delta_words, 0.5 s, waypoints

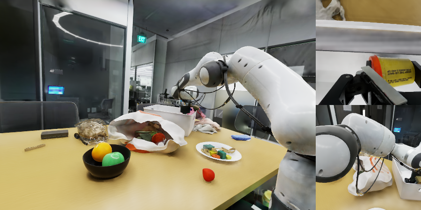R 223 298 1040, 2 100 -2, -34 -2 -94, 61. Camera 339, 1 13 99, 100 -8 0

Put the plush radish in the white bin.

R left 1 down 3 away 9 tipaway 1 tipleft 1 open 27
